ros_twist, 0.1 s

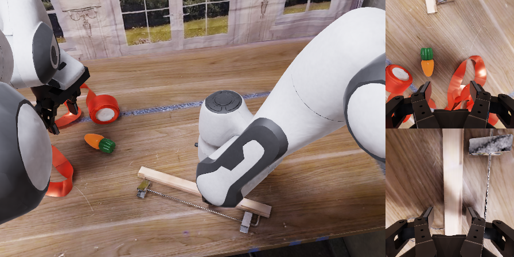R 449 -65 22, 1 1 -100, -86 51 0, 51. L 606 268 188, 0 0 -100, -79 61 0, 60. Camera -16 77 860, 62 -12 -78, -18 -98 0

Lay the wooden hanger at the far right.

right_twist: {linear: {x: 0.000, y: 0.000, z: 0.000}, angular: {x: 0.00, y: 0.00, z: 0.00}}
right_gripper: {position: 0.051}
left_twist: {linear: {x: 0.000, y: 0.000, z: 0.000}, angular: {x: 0.00, y: 0.00, z: 0.00}}
left_gripper: {position: 0.060}
